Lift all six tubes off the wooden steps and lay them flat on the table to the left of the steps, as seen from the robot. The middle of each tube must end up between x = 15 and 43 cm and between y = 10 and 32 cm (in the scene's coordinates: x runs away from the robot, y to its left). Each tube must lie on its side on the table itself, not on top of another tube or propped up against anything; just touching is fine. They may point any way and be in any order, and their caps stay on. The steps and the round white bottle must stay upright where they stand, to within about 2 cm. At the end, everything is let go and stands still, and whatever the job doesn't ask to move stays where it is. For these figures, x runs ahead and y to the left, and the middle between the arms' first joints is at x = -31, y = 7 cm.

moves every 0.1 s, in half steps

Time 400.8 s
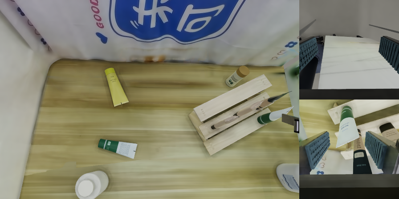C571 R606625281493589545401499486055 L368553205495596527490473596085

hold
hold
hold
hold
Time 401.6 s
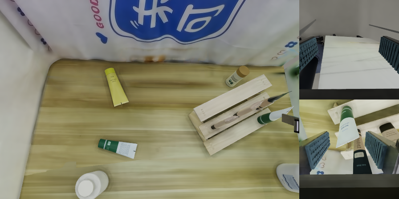C571 R606625281493589545401499486055 L368553205495596527490473596085

hold
hold
hold
hold
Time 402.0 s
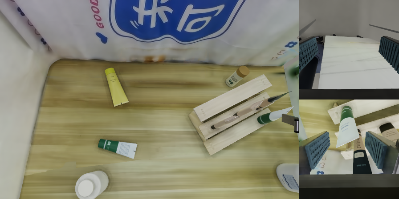C571 R606625281493589545401499486055 L368553205495596527490473596085

hold
hold
hold
hold
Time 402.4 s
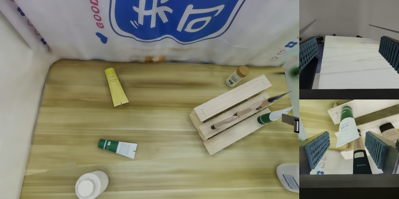C571 R606625281493589545401499486055 L368553205495596527490473596085

hold
hold
hold
R499530508506498501512
R498560516514496502512
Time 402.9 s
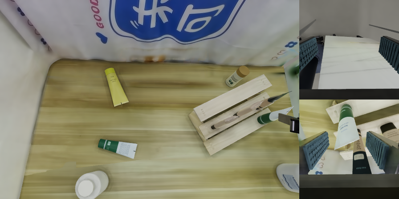C571 R606629283492587548401499485060 L368553205495596527490473596085

R498578518514496502509
R500586516512498501500
R498570514508498501500
R497552510
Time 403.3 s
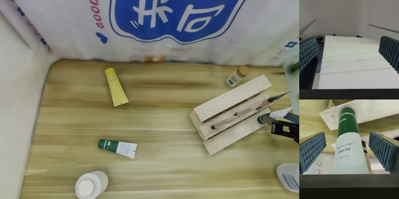C571 R606644286491583555401500484065 L368553205495596527490473596085

R498526504
R500506500
hold
hold
hold
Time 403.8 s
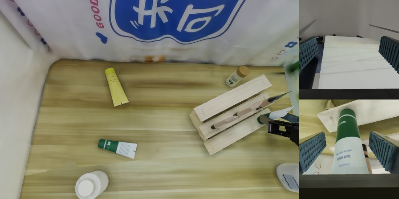C571 R606646287491583554401500483065 L368553205495596527490473596085

R500500500502500500466
R500500500502500500466
R500500500500500500476
R500500500500500502494
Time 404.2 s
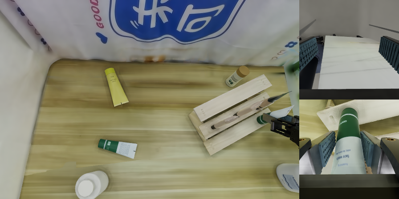C571 R606646287491583555401500483037 L368553205495596527490473596085

R500500500500500500495
hold
R490474495500504504506
R483450488497506506500
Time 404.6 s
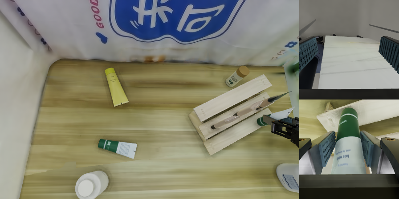C571 R605644285491584554401499485037 L368553205495596527490473596085

R459430473491516511500
R436414463486528517500
R420416457486532521500
R408418460485534523500
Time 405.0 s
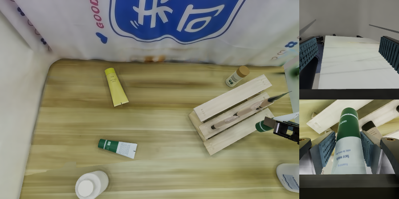C571 R593629279490587549401486505037 L368553205495596527490473596085

R400428457483536522500
R394432458485538523500
R388440461485542523500
R385448467485544523500
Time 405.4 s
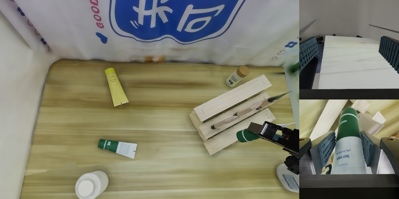C571 R568614268488591540415470543037 L368553205495596527490473596085

R374460476487544523500
R371468484489546523500
R372484494491548525500
R369496504493548527500
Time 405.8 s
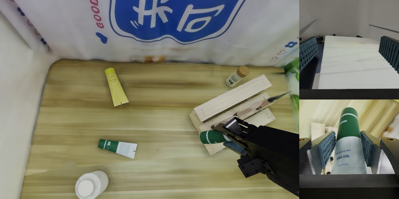C571 R541609266485591537446461574037 L368553205495596527490473596085

R368512512495546528500
R371524520497546530500
R377536525497544532500
R380544533498544534500
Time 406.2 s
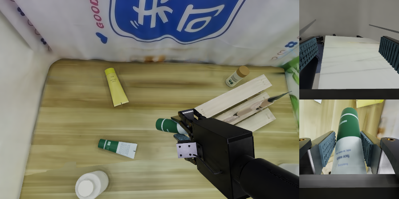C571 R515614272478588542488454588037 L368553205495596527490473596085

R383552537500542536500
R389558538500540536500
R393564541498538538500
R395566541498536540500
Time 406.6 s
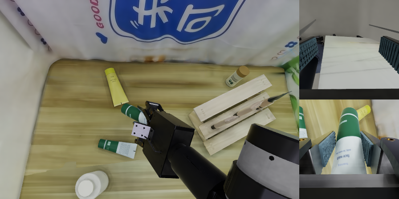C571 R495624281469581549525457587037 L368553205495596527490473596085

R399572539497534542500
R401574541497532544500
R409578544497530544500
R405582542497526544500
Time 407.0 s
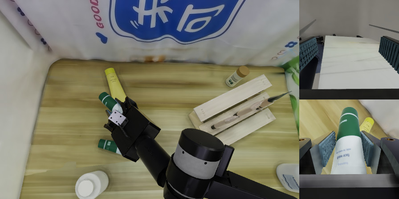C571 R472641293456568559563476574037 L368553205495596527490473596085

R419584539496522540500
R422582532496520538500
R445576526495516530500
R452566515498508522500
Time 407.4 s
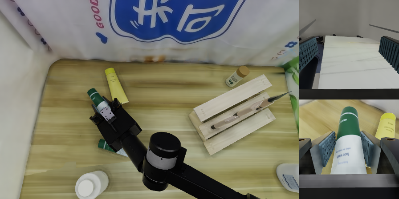C571 R458658300449558564576497564037 L368553205495596527490473596085

R469550505499504512500
R488538503500502504500
R494518499
R496506498
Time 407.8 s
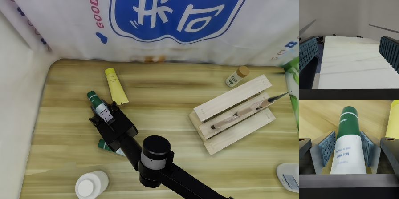C571 R455666300448556564577500563037 L368553205495596527490473596085

hold
hold
hold
hold
R500498500500500500518
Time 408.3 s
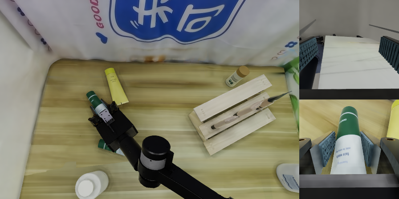C571 R455665300447556564577500563038 L368553205495596527490473596085

R500498500500500500518
R509474495501498494514
R517448488503494488500
R541420476507484471500
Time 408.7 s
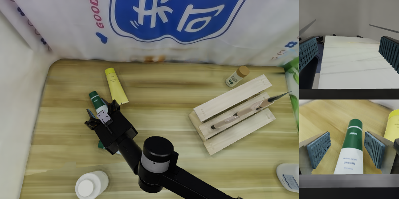C571 R455659298448557563575496566053 L368553205495596527490473596085

R568408471511474451500
R578402464512468443500
R590408466515462437500
R594410464513456435500
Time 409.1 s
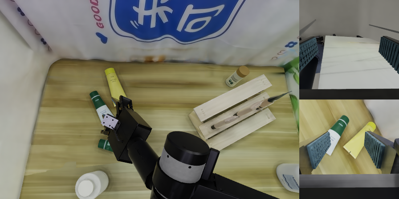C571 R474638290462573557540457581053 L368553205495596527490473596085

R597414460509452435500
R597418458507448438500
R601418461507444438500
R606428465507440440500
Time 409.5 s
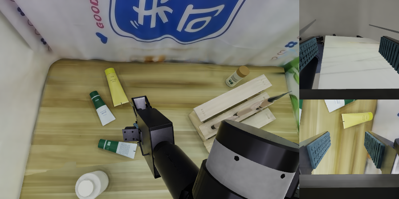C571 R495621281478584549478446581053 L368553205495596527490473596085

R611434464504436442500
R618448469504430446500
R622462471503426450500
R627480480507426456500
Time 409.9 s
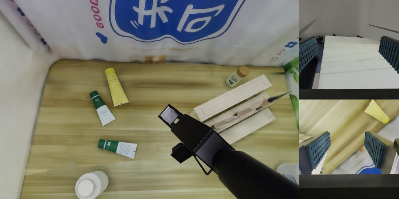C571 R520612274487589544420464548053 L368553205495596527490473596085

R631494484506422460500
R632508488508422463500
R630520492509424469500
R611526494509434475500
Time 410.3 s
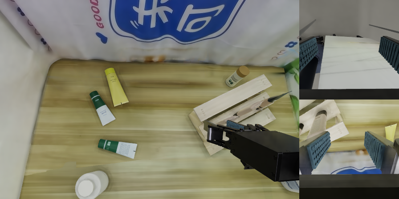C571 R546613273486589542401489490053 L368553205495596527490473596085

R599526497508448481500
R575524498507460487500
R557520498505470490500
R530512499503486494500
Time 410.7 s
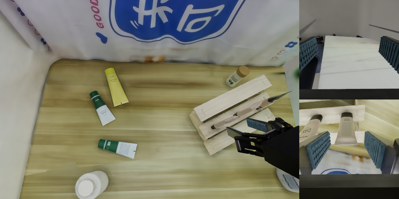C571 R560617272483589542408500461053 L368553205495596527490473596085

R508504499
hold
hold
hold
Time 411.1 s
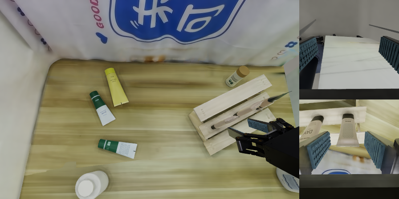C571 R561618272483589542408500461053 L368553205495596527490473596085

hold
hold
hold
hold
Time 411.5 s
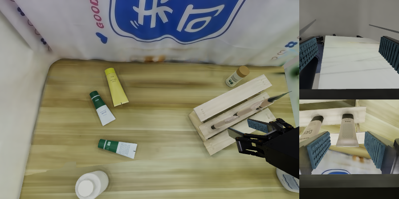C571 R560618272482589542408500461053 L368553205495596527490473596085

hold
hold
hold
hold
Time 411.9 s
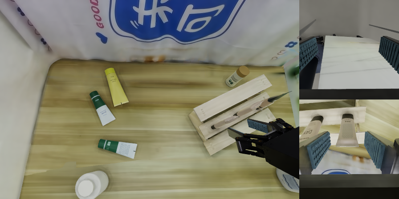C571 R560618272482589542408500461053 L368553205495596527490473596085

hold
hold
hold
hold
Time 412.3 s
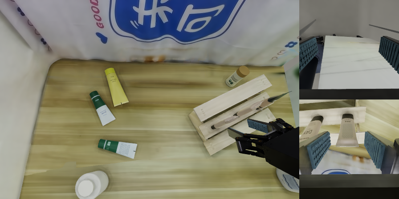C571 R560618272482589542408500461053 L368553205495596527490473596085

hold
hold
hold
hold
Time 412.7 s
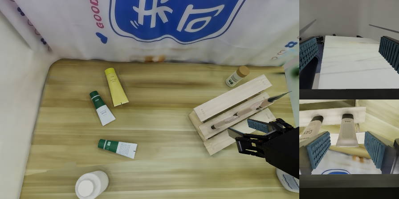C571 R560618272482589542408500461053 L368553205495596527490473596085

hold
hold
hold
hold
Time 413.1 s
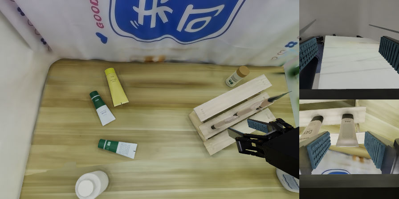C571 R560618272482589542408500461053 L368553205495596527490473596085

hold
hold
hold
hold
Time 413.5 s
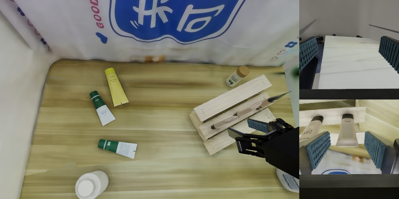C571 R560618272482589542408500461053 L368553205495596527490473596085

hold
hold
hold
hold
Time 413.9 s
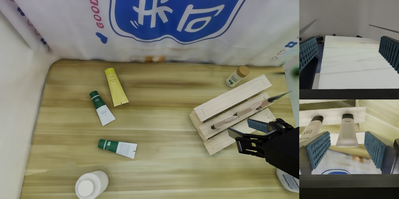C571 R560618272482589542408500461053 L368553205495596527490473596085

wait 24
R495520510506498505507
R492542519513496507507
R492556521513496506506
R490562521511498505500
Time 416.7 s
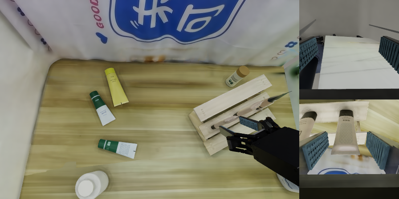C571 R558626276477584549409499459058 L368553205495596527490473596085

R490552517508498503500
R495536511
R498518504
R500506500
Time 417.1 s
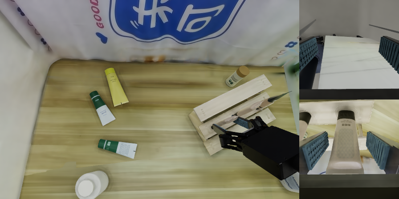C571 R557633278477583551409500458058 L368553205495596527490473596085

hold
hold
hold
hold
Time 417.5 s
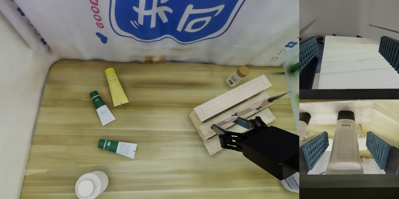C571 R557633278477583551409500458058 L368553205495596527490473596085

hold
hold
hold
hold
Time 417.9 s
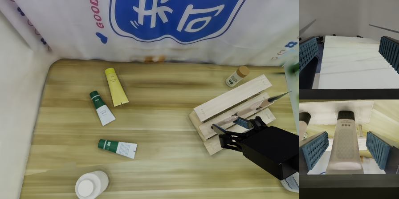C571 R557633278477583551409500458058 L368553205495596527490473596085

hold
hold
hold
hold
R500498500500500500474
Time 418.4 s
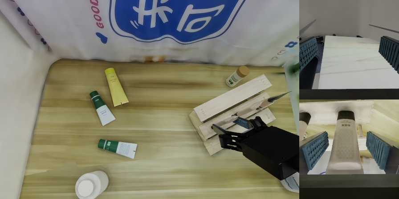C571 R557633278477583551409500458058 L368553205495596527490473596085

R500498500500500500474
R500500500500500500481
hold
R484480496497506512500
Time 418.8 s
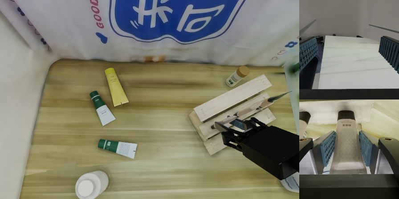C571 R557633277476583550409498459035 L368553205495596527490473596085

R467458492493510523500
R429474486483522548500
R396498480472532569500
R384518477464534572500
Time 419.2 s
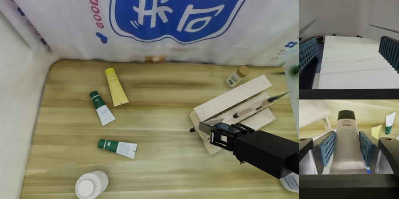C571 R543628275456577546410464475035 L368553205495596527490473596085

R380532475458532572500
R376534476454530567500
R374538476449530565500
R374534478446528556500
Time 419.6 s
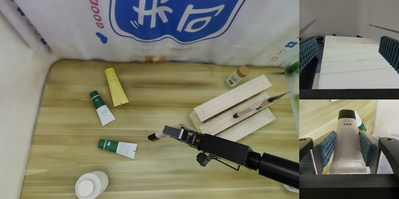C571 R516634271430561536439422514035 L368553205495596527490473596085

R371534480438528550500
R373534482439524540500
R367530481438522535500
R367528483437520527500
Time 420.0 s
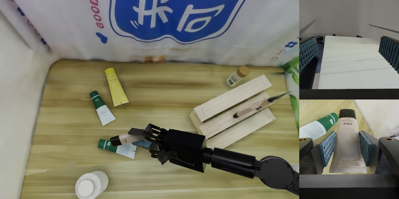C571 R487643268417550525476428566035 L368553205495596527490473596085

R367528485435520521500
R370532490436520513500
R369532486435520507500
R382540491441520502500
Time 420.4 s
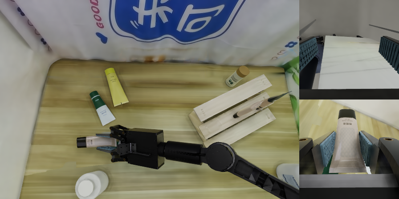C571 R460651266416552513496470595035 L368553205495596527490473596085

R383542487446518500500
R409546488456514499500
R429546488468508498500
R457538487482504500500
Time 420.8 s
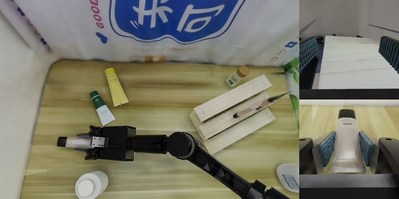C571 R443660265417556506505497600035 L368553205495596527490473596085

R479532492492502501500
R492518495
R496502498
hold
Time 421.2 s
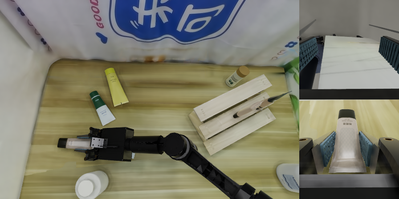C571 R442665265417556505506500600035 L368553205495596527490473596085

hold
hold
hold
hold
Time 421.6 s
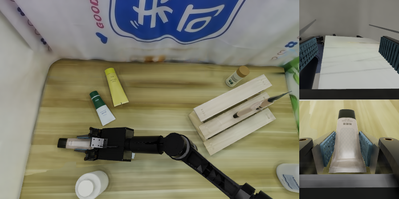C571 R442665265417556505506500600035 L368553205495596527490473596085

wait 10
R500500500500500500509
R500500500500500500509
R514476502504500500507
R530454503510498501500
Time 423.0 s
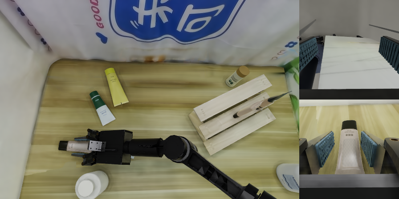C571 R442660262416555504505499600042 L368553205495596527490473596085

R574446518528494501500
R601442517540490500500
R624456524547490497500
R632462525551490498500
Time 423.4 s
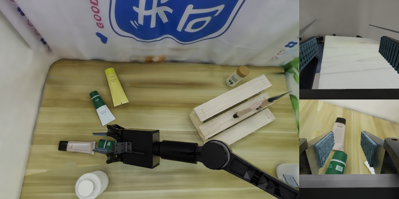C571 R464649266416552515497468595042 L368553205495596527490473596085

R638472525549490493500
R640476523547490489500
R639476519550490483500
R633474513548488481500
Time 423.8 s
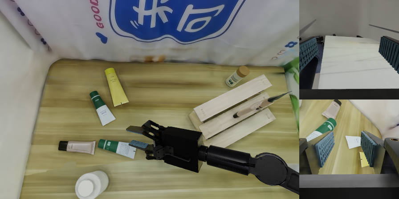C571 R491642269418551526483435574042 L368553205495596527490473596085

R637474517547486475500
R635472513543486471500
R635470515544484465500
R635468515545480459500
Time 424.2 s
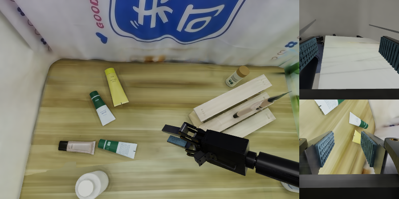C571 R519636270427559534458422546042 L368553205495596527490473596085

R633466517543476452500
R633464521540474448500
R632462525539470442500
R632460527535468437500
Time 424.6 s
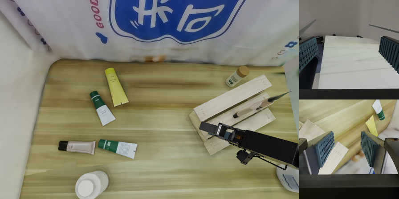C571 R546629274446575540422438511042 L368553205495596527490473596085

R625458530529466435500
R621456531525464434500
R605460530519466440500
R590466526512470447500
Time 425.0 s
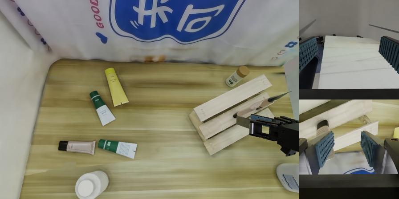C571 R571622279474587542404481480042 L368553205495596527490473596085

R566474521509476459500
R548480517505482470500
R525490509502490484500
R506496503
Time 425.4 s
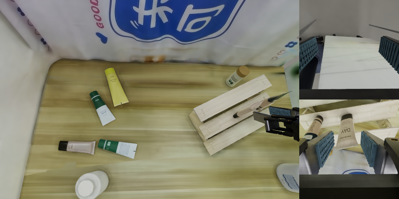C571 R580619282485589542405499469042 L368553205495596527490473596085

hold
hold
hold
hold
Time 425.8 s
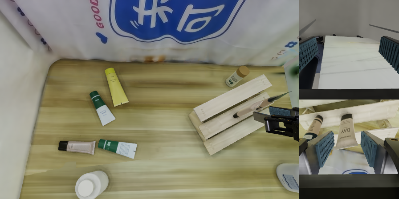C571 R580619282485589542405499468042 L368553205495596527490473596085

hold
hold
hold
hold
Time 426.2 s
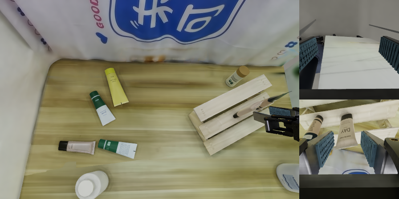C571 R580619282485589542405499468042 L368553205495596527490473596085

hold
hold
hold
hold
